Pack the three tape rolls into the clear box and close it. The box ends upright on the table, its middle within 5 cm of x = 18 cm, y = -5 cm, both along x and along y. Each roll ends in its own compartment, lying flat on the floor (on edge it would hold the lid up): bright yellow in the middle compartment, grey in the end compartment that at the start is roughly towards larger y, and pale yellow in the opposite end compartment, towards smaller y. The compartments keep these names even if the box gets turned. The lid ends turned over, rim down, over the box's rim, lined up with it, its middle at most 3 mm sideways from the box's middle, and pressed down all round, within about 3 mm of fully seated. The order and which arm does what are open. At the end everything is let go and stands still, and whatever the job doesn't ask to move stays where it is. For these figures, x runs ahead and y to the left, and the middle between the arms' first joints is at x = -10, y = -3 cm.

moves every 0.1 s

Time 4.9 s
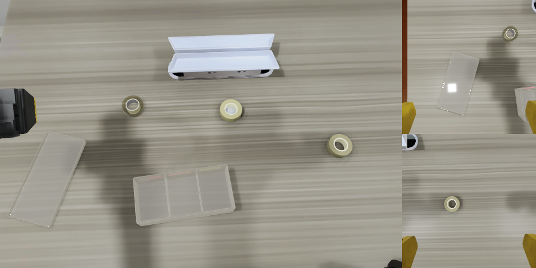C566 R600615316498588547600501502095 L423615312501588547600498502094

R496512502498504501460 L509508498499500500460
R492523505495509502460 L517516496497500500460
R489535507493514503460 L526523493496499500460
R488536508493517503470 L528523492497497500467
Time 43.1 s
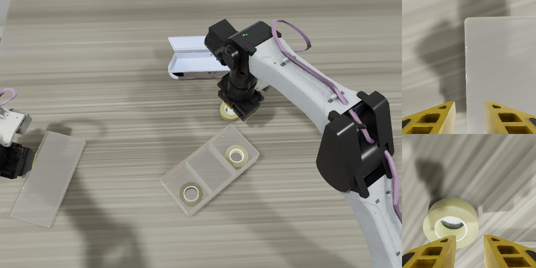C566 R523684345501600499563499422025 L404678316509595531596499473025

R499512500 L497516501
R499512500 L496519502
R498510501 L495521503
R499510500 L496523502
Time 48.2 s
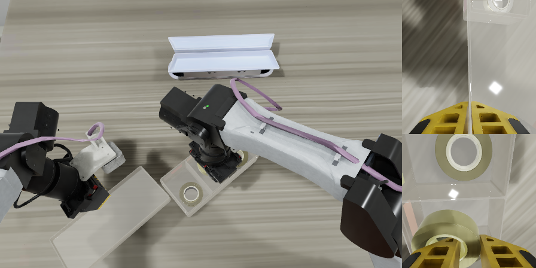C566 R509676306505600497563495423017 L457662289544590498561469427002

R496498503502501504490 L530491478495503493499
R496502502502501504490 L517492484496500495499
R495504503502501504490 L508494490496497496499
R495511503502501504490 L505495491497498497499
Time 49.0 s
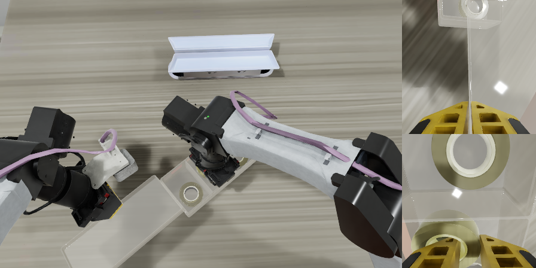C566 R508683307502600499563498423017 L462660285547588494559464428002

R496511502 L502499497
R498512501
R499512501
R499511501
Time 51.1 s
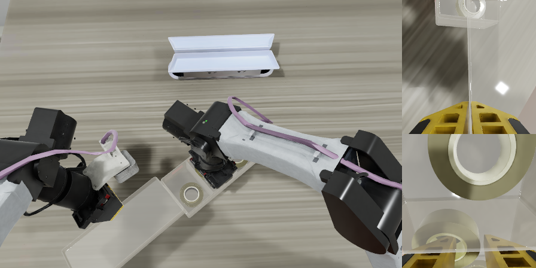C566 R507688307501600499562498422025 L463660284548588494559463428002

hold
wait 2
R500490500
R500480500
R499467501501500501500
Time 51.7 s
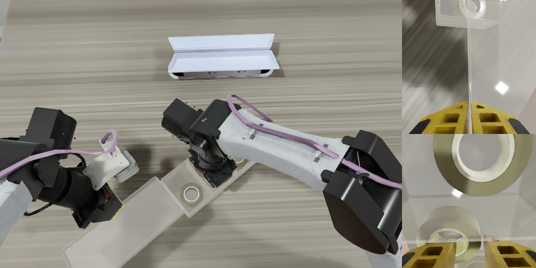C566 R507686308501600498562498422025 L463660284548588494559463428002

R500457501502500501500
R502452499508500506500
R503448498514500512500
R510451491520500516510
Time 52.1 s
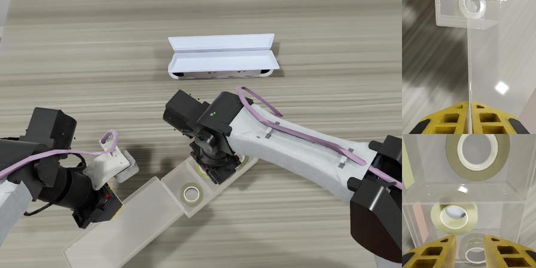C566 R507678308498600501562502422025 L463660284548588494559463428002

R511457490524500519510
R510466486526500520505
R508470487527500522500
R507470488528501523500
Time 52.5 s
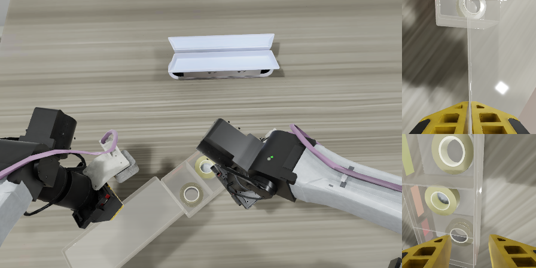C566 R516669298482596522561529426033 L463660284548588494559463428002

R507468490529501524500
R506466491529502525500 L511500504
R507466490529502525500 L523500509
R508465490528503525500 L534500514
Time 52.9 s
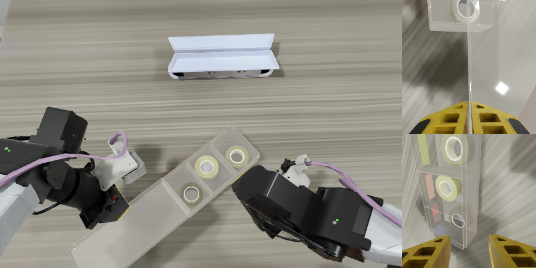C566 R522664289465583543554555437033 L467660284548588492556463426002

R509465489528503525500 L537500521500497500499
R511464489527504525500 L539498527501495500499
R513464488527504525500 L540496530502494500499
R515463488527505525500 L541496530502494500499
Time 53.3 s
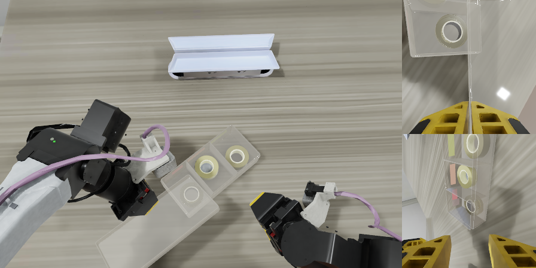C566 R527658281449563559543578454033 L480661287547588489556461427002

R518464488526506525500 L542496530502495500499
R513470496519507519500 L542497530503495499499
R508476505512508514500 L543497529503495499499
R503482510507508509500 L543497529503495499499
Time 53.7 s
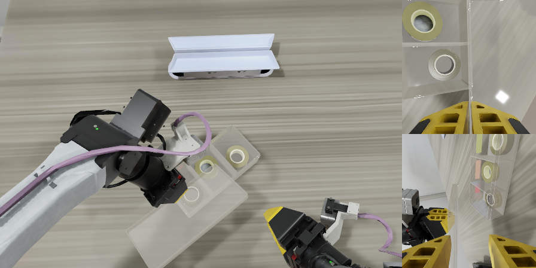C566 R530651277441544568530590468033 L493661292547588489556461427002

R501488507505506507500 L544497529503496500499
R501490505504504506500 L541497529503496500499
R500491504503503506500 L536498526503496500499
R500492503502502505500 L529498522503496499499
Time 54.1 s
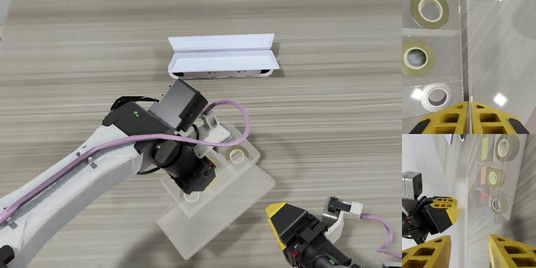C566 R530650279443541571527591469033 L505661297547588490557461428002

R500495501501501503500 L519499518503497499499
R500497500 L517499516502497500499
L517499516502498500499
L518498516
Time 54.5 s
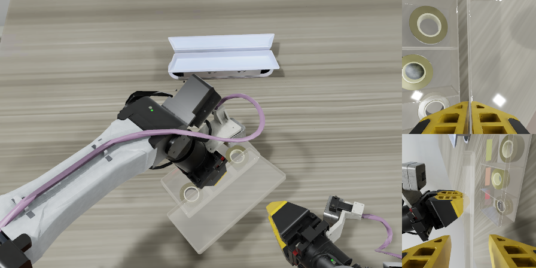C566 R530649279443539573524592470033 L510661299547588491558461429002

L515499514
L513500513
L513500512
L513500512
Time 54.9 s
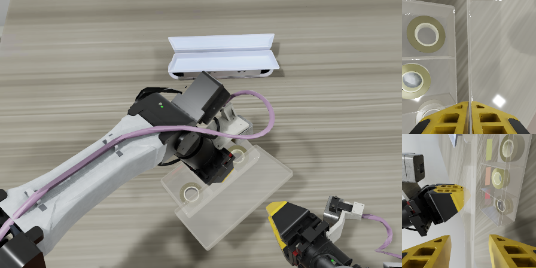C566 R530649279443538572524592470033 L513661300547588491558461429002

L513500512
L510500511
L507500510
L505500510
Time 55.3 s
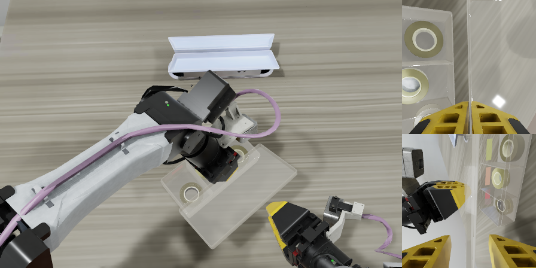C566 R530649279443538572524592470033 L515660301547588491558461429002

L505500510
L505500510
L505500509
L504501508
L502500505
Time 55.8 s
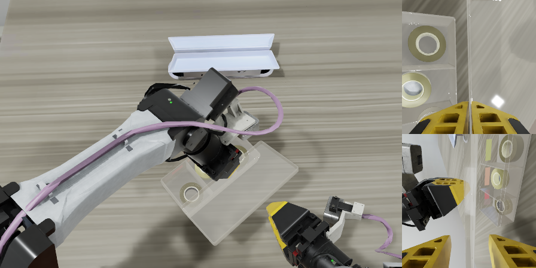C566 R531649279443539572525592470033 L516661302547588492559462429002

L502500504
L501499502
L501499502
hold
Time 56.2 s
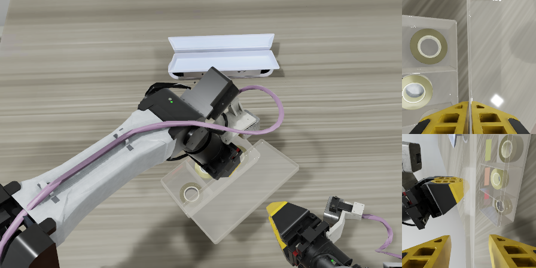C566 R531649279443539572525592470033 L516661303547588493559463428002

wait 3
R495503505
R492505509
R489505511
R489504511
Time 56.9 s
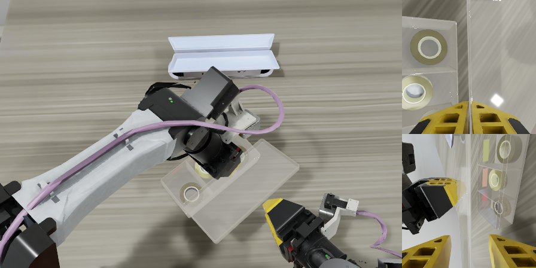C566 R529651281444541572526591469033 L516661303547588493559463428002

R490500508
R491497507502499503500
R492497507502499503500
R492499508
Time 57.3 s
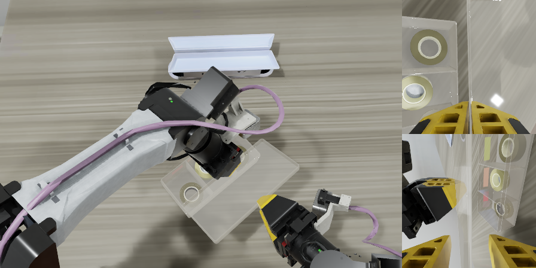C566 R527652283443540572525592469033 L516661303547588493559463428002

R492500509
R492499508
R494497505
R496496503
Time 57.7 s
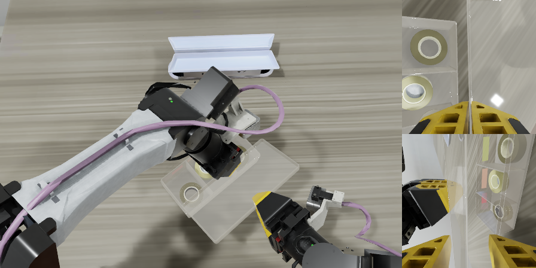C566 R526654285443541571526591469033 L516661303547588493559463428002

R497495503
R498496503
R499497503
R499498503
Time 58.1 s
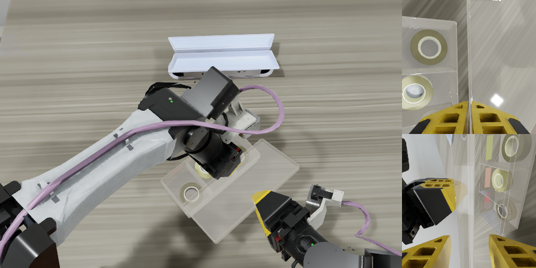C566 R525653285442539572525592470033 L516661303547588493559463428002

R499499502501500500466
R500500501500500500466
R500500500500500500488
R500500500500500499490
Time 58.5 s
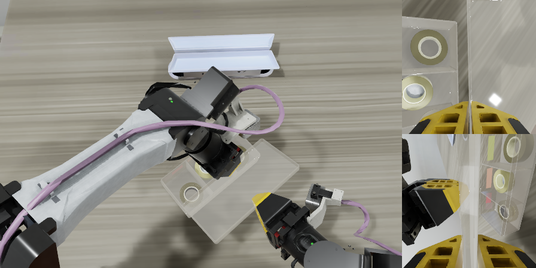C566 R525653285442539572525592470011 L516661303547588493559463428002

R500500500500500499490
R500500500500500499490
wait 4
L500500499500500500514
L500500499500500500513
L500500499500500500510
R499495500
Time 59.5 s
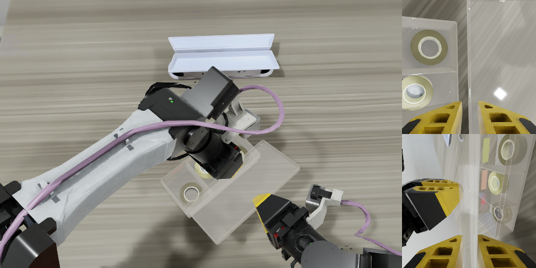C566 R526655285443541572528591470011 L516661303547588493559463428013

R498494500500500504490
R498494500500500504490
R498494500500500504490 L495489504
R498494500500500503490 L490478508502500500500
R498495500 L481472513506500500500
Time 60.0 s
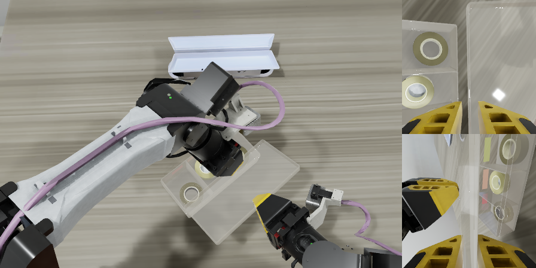C566 R525654285443540572527591470011 L516658304547588494559463428013

R498496501 L472473516510500501500
R498496500 L463474514512500502500
R499497500 L461471513515500503500
R499498501 L460472504517500504486
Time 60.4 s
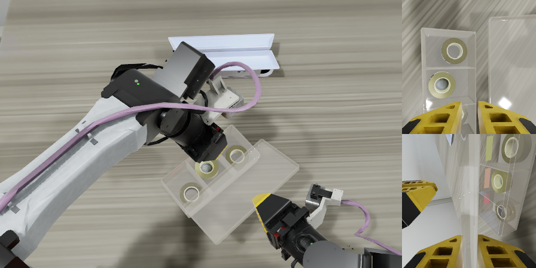C566 R525653285442540571526592470011 L507649310549587504561470426008

L459476495517500505486
R500499500514492485490 L459481484517500506500
R500500500527484468490 L461482481516500505500
R501501500539476454490 L462483480516499505500
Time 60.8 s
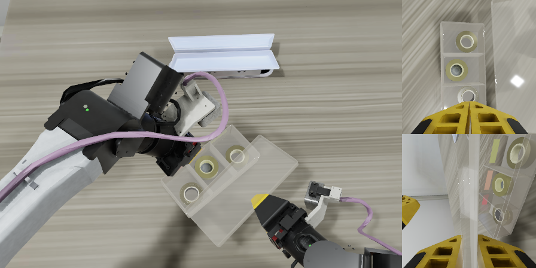C566 R525653285442539571536591479011 L498642306548586516561480423000

R501501501545472446490 L464483481516499505500
R501502501549471442490 L464484481516498505500
R501502500550469441490 L463485481516498506500
R502503500551469440490 L472492487511498506500
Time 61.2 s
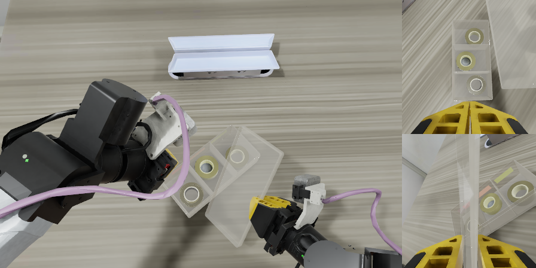C566 R525652285442539572577553534011 L487634298548582531562494422000

R501503500551469439490 L482499495506498505500
R501503500551469439490 L490506501503499505500
R501503500551469439490 L492509502501499505500
R501503500551469439490 L493508502501499505500
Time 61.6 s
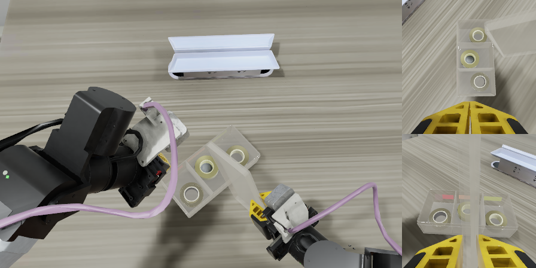C566 R525653285442539572572483567011 L485633297547581534562497422000

R501503501551469439490 L493507502501499504500
R502503501551469439490 L494506501501499503500
R501503500551469439490 L496504501
R495510506544477452490 L498500501
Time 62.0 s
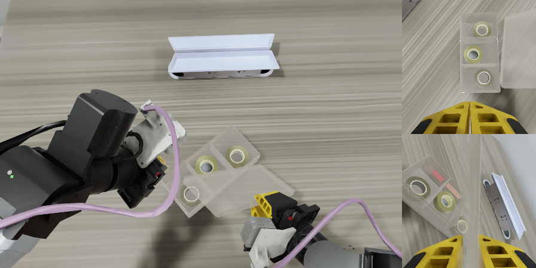C566 R525652286442538572524424560011 L484635298544583535563499422000

R490518512537484466490 L499498501
R486524517532489478490 L500498501
R486527519530491484490 L501498500
R483518518528492490490 L501498500
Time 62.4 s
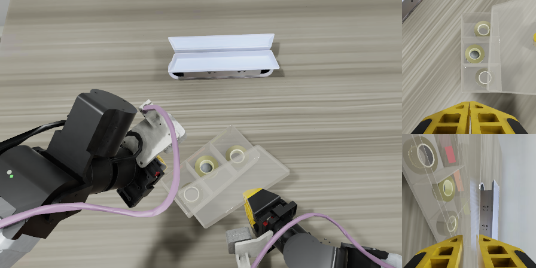C566 R522665291445537575489408537011 L483635298543583535563500422000

R480502516526491498490 L501498500
R482493512522492503490 L501498500
R487490509515494505490
R490491506510496506490
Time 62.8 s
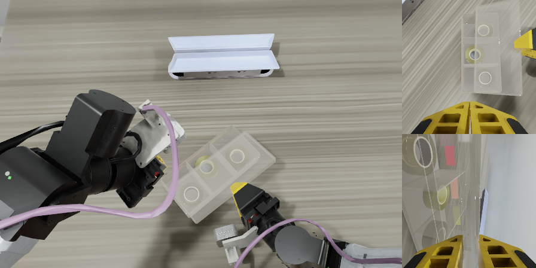C566 R517668296441526577483403520011 L483635298544583535563500422000

R492495505506497505490
R494501504503498503490
R494502504502498502490
R495503503
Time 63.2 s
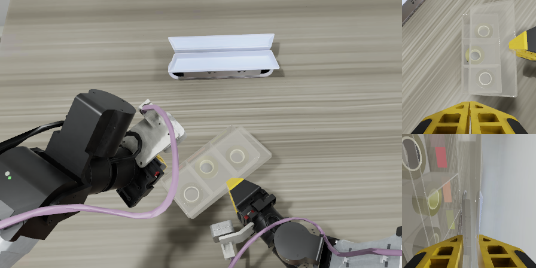C566 R515668298441522577485402517011 L484635298544582536563500422000

R495506503
R496507502
R498506501
R500503499
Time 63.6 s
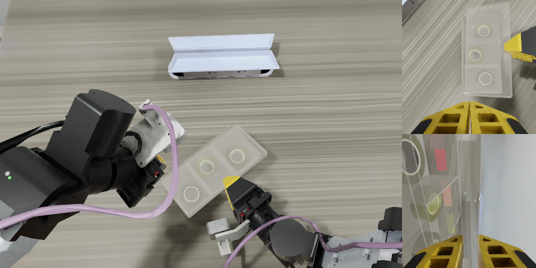C566 R513669299440521577487402516011 L484635298544582536563500422000

R501503499
R502504498
R502505498
R502504498
